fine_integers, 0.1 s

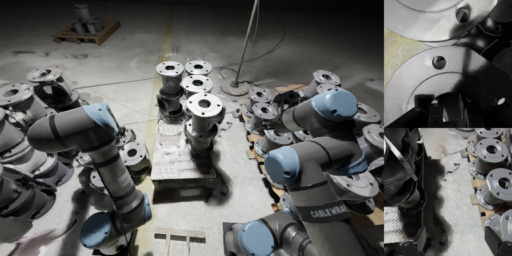R 369 -356 626, 48 2 -88, 2 -100 -2, 87. L 578 499 184, 0 0 -100, -63 78 0, 27. Camera -52 -43 1112, 64 1 -77, 5 -100 3
36932,-35619,62554,-30227,-228,-7772,8737,57794,49882,18417,10495,-29577,-63,2702

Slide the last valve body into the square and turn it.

36933,-35618,62557,-30227,-228,-7772,8744,58247,50152,18499,10538,-29553,-55,2727
